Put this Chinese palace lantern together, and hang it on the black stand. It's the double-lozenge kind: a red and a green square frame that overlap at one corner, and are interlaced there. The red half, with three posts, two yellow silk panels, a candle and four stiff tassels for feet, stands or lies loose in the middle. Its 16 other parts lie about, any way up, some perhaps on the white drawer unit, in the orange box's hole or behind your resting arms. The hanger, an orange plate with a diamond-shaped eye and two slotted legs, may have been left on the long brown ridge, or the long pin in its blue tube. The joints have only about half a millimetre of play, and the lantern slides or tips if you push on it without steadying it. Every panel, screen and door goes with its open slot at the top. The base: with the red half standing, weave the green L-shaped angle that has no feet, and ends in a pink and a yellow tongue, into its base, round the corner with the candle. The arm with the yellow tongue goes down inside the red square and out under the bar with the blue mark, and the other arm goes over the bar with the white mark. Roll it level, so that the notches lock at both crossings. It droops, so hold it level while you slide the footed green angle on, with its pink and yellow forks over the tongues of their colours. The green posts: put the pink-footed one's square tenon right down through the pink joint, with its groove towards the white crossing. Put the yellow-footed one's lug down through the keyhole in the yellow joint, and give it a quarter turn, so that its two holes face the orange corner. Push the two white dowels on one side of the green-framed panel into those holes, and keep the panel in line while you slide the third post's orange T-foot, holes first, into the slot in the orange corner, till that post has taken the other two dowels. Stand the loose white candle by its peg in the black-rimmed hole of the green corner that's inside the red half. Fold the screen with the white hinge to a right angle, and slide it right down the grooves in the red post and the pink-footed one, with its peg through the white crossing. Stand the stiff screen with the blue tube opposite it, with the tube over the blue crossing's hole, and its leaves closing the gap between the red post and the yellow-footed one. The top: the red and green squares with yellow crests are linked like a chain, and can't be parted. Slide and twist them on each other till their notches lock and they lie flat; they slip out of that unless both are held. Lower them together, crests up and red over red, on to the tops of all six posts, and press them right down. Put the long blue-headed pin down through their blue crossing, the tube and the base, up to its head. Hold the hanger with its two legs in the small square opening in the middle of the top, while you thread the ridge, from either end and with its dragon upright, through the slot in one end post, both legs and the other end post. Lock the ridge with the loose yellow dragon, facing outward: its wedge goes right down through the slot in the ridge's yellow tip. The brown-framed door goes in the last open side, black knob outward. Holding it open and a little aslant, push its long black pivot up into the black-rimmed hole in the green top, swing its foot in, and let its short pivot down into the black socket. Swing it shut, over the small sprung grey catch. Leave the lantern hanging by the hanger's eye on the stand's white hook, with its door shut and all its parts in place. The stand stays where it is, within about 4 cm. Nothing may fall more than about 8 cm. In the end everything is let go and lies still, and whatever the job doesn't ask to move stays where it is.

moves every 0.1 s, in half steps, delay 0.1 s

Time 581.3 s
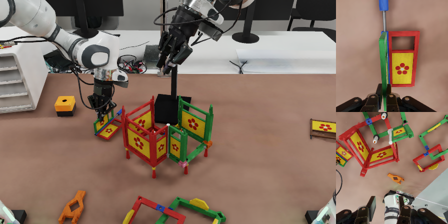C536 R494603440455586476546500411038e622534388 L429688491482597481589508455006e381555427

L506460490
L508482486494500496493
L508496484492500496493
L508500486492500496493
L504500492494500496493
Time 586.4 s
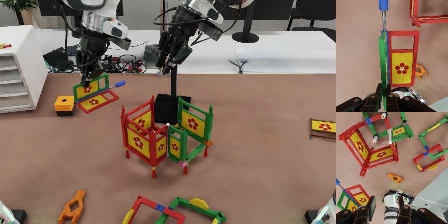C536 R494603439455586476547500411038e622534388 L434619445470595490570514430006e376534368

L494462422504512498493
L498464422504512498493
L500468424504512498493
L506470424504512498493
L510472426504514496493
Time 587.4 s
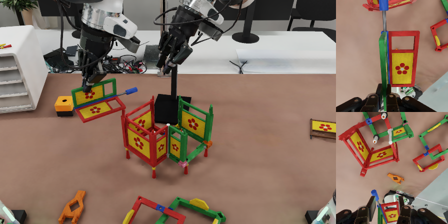C536 R494603439455586476547500411038e622534388 L444607418470595495555513418006e370536353

L540492492496510494493
L532496498496508496493
L532498506496506496493
L530500510496506498493
L530500514496506498493
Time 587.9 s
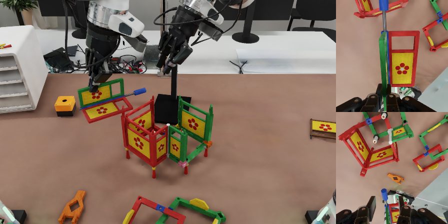C536 R494603439455586476547500411038e623534388 L449605416472596495551510415006e371535355

L528500514498506498493
L524500516
L522500518500504498493
L520500520500504498493
L518500520
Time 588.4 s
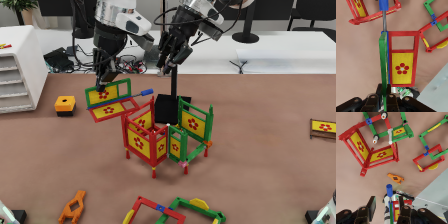C536 R494603439455586476547500411038e623534388 L454605416473596493549507413006e373535359

L512500518
L506500518
L502500516
L500500516
L500502516
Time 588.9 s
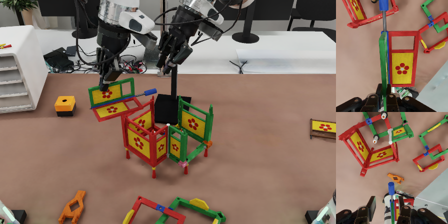C536 R494603439455586476547500411038e623534388 L456605417474596492548506412006e374534362

L498502516
L498502516
L498502514
L500502512
L500500508
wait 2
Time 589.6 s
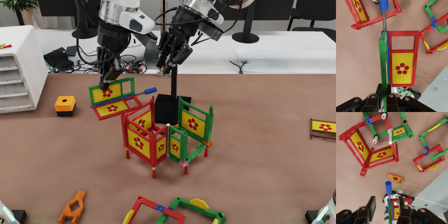C536 R494603439455586476547500411038e622534388 L456605419474596494547507412006e374534362

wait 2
R490516496
R480532490
R470548486502500498500
R464558488
R464554496
R464550500
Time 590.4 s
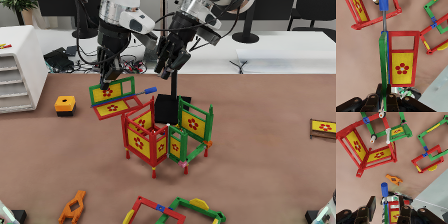C536 R492607437457587476548499412038e621534387 L456605419474596494547508412006e374534362

R464542502
R466538502
R468534502
R470530502
R472530502
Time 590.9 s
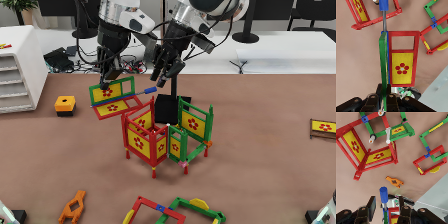C536 R489613435458588477547499412038e617534387 L456605419474596494547508412006e374534362

R472530502
R472530502
R474528502
R478524504
R480520504
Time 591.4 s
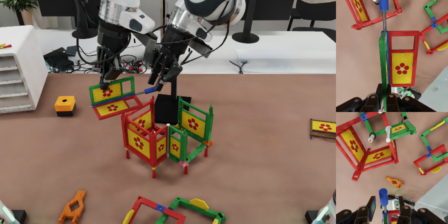C536 R488615435458588477547499412038e615535386 L456605419474596494547508412006e374534362

R482516504
R482514504
R482514504
R486514506
R490512506
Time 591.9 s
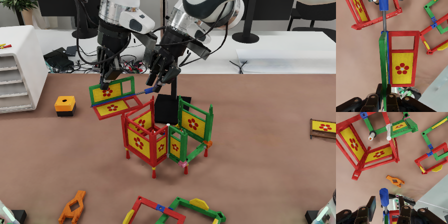C536 R486617435456587476547500412038e614535386 L456605419474596494547508412006e374534362

R496506506
R498500504
R500496504
R502494504
R502494502
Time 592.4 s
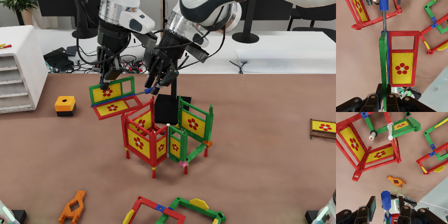C536 R485619435456587477547500411038e612535386 L456605419474596494547508412006e374534362

R500494500
R500494498
R500494498
R500494498
R500496498
R502496498
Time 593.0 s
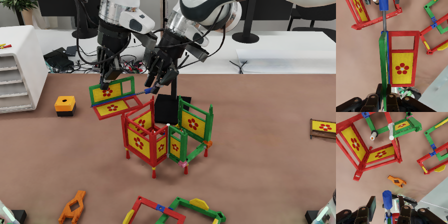C536 R485618436456587477547500411038e612535386 L456605419474596494547508412006e374534362

R502498498
R502498498
R502500496
R502500498
R502500498
hold
R502498500498500500463
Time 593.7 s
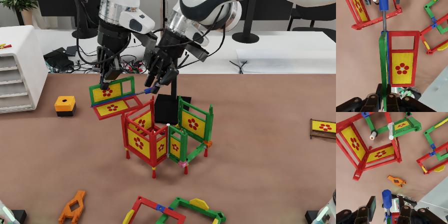C536 R485618435456587477547500412038e612535386 L456605419474596494547508412006e374534362

R502498500500500500463
R502498500500500500463
R500500500500500500478
R502500500500500500486
R502500500500500500486
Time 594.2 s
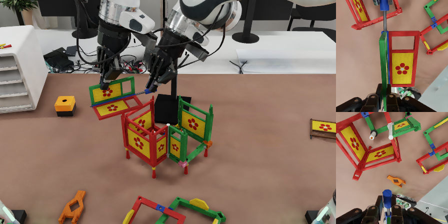C536 R485618435456587477547500412014e612535386 L456605419474596494547508412006e374534362

R502500500500500500486
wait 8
R510500504 L494500496
R516502508 L488500492
R524502512 L482502488
R530502516 L476502486
R536506518 L470504482
R542508518 L464508480
R542510516 L464508478
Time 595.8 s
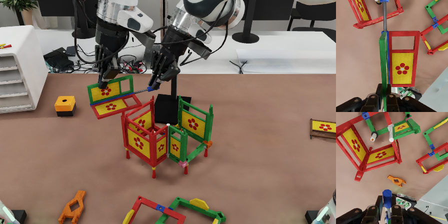C536 R488616437455586476546499411014e614535387 L454604419474596496548509413006e373534360

R542510514 L464508476
R542512514 L464508474494502500493
R542512514 L464510474494502500493
R544512516 L462510474494502500493
R544512516 L462510474494502500493
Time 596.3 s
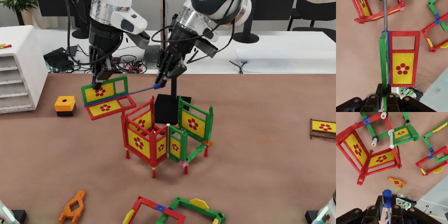C536 R492616440455586476546499411014e618535387 L451604417473596497548510413006e371535356

R546512516 L462510472492502500493
R546512516 L464510472492502498493
R544512516 L464510472492502498493
R542512516 L466510472492504498493
R538510512 L470510472494504498493
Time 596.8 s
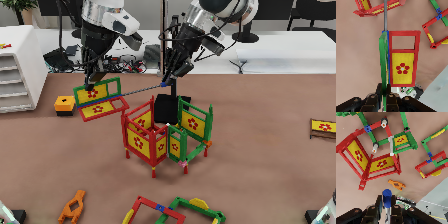C536 R498616443455586476546499411014e621534388 L446604415472596497548511413006e368536352

R534508510 L474510474494504498493
R528508506 L478510476494504496493
R526508506 L480510476492504496493
R526508506 L482510478492504496493
R528508508 L482510478492502496493
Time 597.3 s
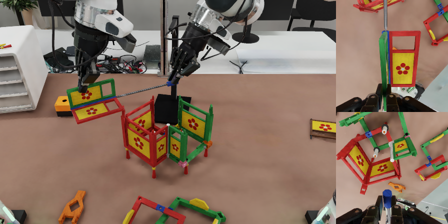C536 R502617445455586476546499411014e624534389 L442604413472596497548511413006e366537348

R522506506 L486510480492502496493
R518506502 L488510482492504498493
R514506500 L492510484492504498493
R510506498 L494510484492504498493
R510508498 L496510486492504496493
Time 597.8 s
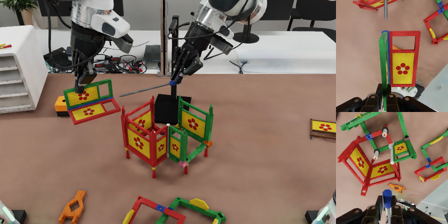C536 R504617446455586476546499411014e625534389 L441604412472596497548511413006e365538347

R510508498 L496510486492504496493
R508506498 L496510488494502498493
R504502498 L496506492
L498504494
hold
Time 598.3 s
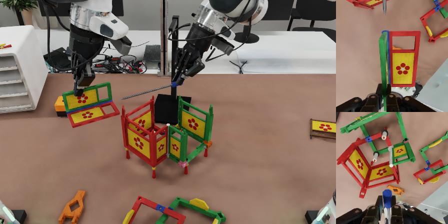C536 R506618446456587476547499412014e626534389 L440605411473596494547508412006e365538346

hold
R496500502
R496502502
R498502504
hold
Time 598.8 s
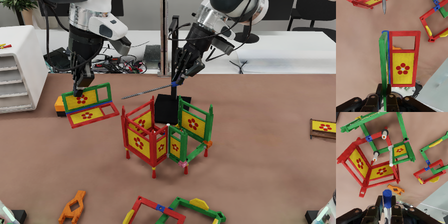C536 R505617446456587476547500412014e627534389 L440605410473596494547508412006e364538346

hold
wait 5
R516498524
R534494548
R544492564
R552490576
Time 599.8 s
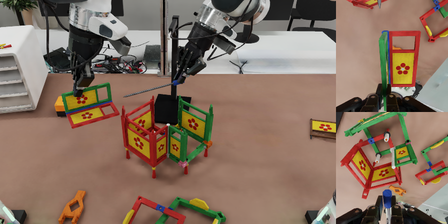C536 R508618449455587477546501411014e627534389 L440605410473596494547508412006e364538346

R550486582
R544484586
R524486564
R520492566
R518496570
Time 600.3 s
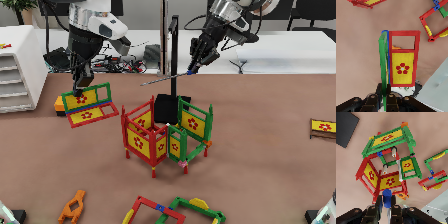C536 R519616463455587478546501411014e627534391 L440605410473596494547508412006e364538346

R524500582
R516500568
R520502570500498496490
R522502572
R530504580
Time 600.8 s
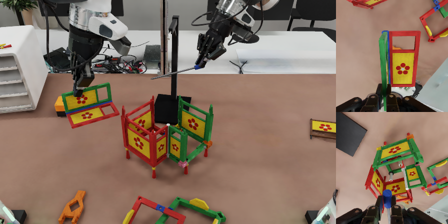C536 R526617474456587477546501411014e622535392 L440605410473596494547508412006e364538346

R520502566
R524506566
R526510566
R536512574
R526508560
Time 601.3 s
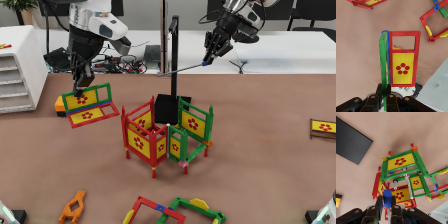C536 R534619485456587477546500411014e614537394 L440605410473596494547508412006e364538346

R530514560
R532518558
R540522564
R528514552
R532520550e464524536
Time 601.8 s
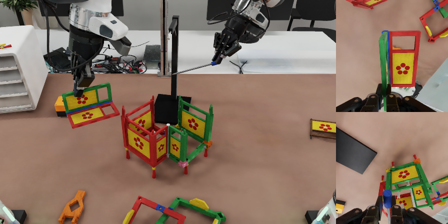C536 R544624495456587477546500411014e608539398 L440605410473596494547507412006e364538346

R536526546e468524536
R544532548
R530522538
R532528534
R534534532500496500490
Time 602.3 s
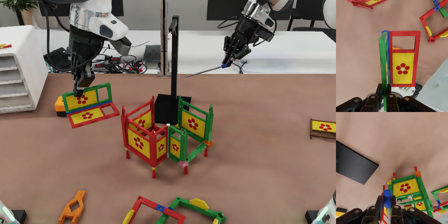C536 R555631502457588478546500411014e605542403 L440606410473596494547508412006e364538346

R542542532
R528532526
R532540520
R536546516
R544554512
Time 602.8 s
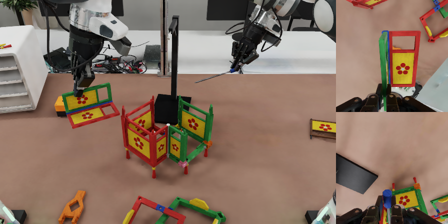C536 R565638506459588478547500412014e603544407 L440606410473596494547508412006e364538346

R532542510
R534546506
R534550504
R542560502
R528546504
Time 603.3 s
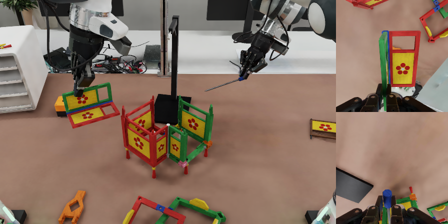C536 R575648506459588476548498412014e603546410 L440605410473596494547508412006e364538346

R530552502e500508516
R532554500
R540564496
R530548496
R530552494
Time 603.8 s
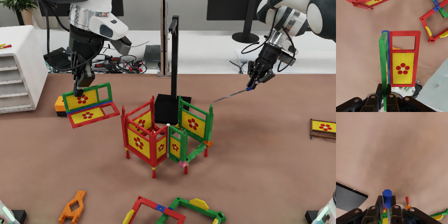C536 R584658504459588476548498412014e604547413 L440605410473596494547508412006e364538346

R530556492
R534566488
R524554494
R526558490
R528560488
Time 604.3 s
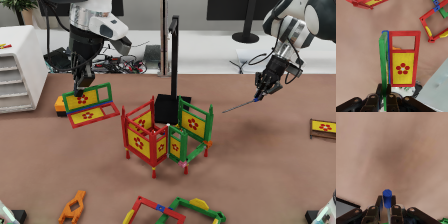C536 R592669500459588475548498412014e603548415 L440605410473596494547508412006e364538346

R534570484
R524554490
R524558488
R524562486
R526574482
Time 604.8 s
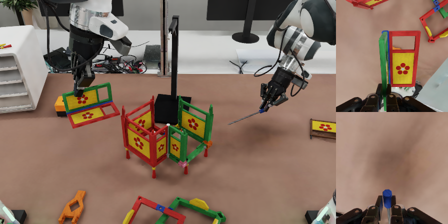C536 R599680495459588475548498412014e602550418 L440605410473596494547508412006e364538346

R520558488
R518560490
R512554494
R510554496
R510550498
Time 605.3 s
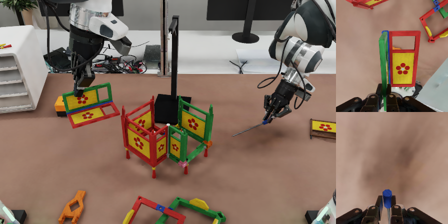C536 R603691490458587475548498412014e601554421 L440605410473596494547508412006e364538346

R508544500
R506532506e496514516
R502526510e498514514
R498522514
R498518514506502502490
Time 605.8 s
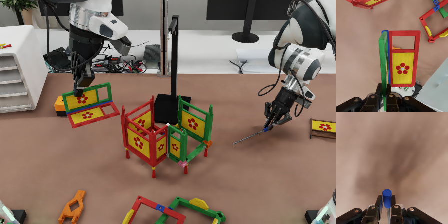C536 R605698488459588475548497413014e600557424 L440605410473596494547508412006e364538346

R498520516
R498522514
R498524514
R500520514
R500514516
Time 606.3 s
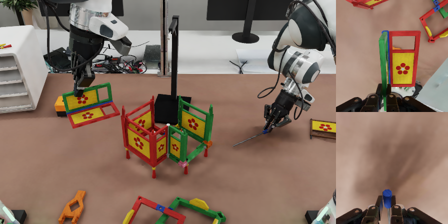C536 R605701487459588475548498412014e600558426 L440605410473596494547508412006e364538346

R500508516
R498504518
R498504520
R498504520
R500504516
